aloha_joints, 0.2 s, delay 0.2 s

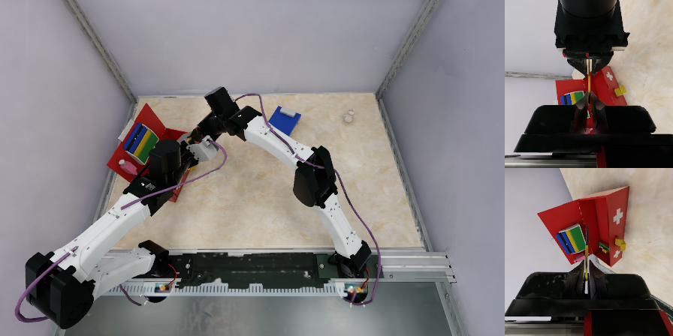R joints 46 136 131 -35 -15 86, 389 203 192, 32 72 -62, -41 -49 -77, 9. L joints -28 59 41 -6 -18 51, 336 222 208, 91 -13 -39, -40 -49 -78, 4. Camera -107 -19 862, 48 3 -88, 0 -100 -3
[-0.480, 1.032, 0.719, -0.100, -0.309, 0.883, 0.04, 0.800, 2.366, 2.287, -0.614, -0.261, 1.502, 0.10]

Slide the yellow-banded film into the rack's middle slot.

[-0.480, 1.034, 0.719, -0.100, -0.314, 0.883, 0.00, 0.775, 2.321, 2.244, -0.639, -0.290, 1.486, 0.45]
